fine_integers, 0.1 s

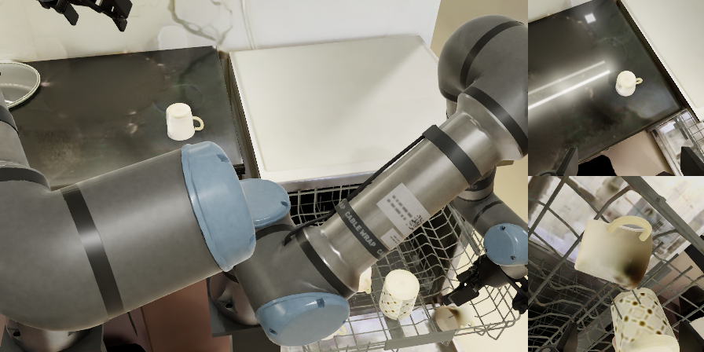R 94 -635 -230, 28 43 -86, -66 73 15, 88. L 304 42 374, 43 -21 -88, -42 -91 1, 88. Camera -593 -97 805, 74 -11 -67, -15 -99 0
9436,-63539,-22958,-9136,25194,4405,8760,30356,4219,37354,28696,-6316,7323,8756

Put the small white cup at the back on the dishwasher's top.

7429,-67068,-23559,-4769,27063,2753,8760,30358,4221,37355,28691,-6331,7321,8760
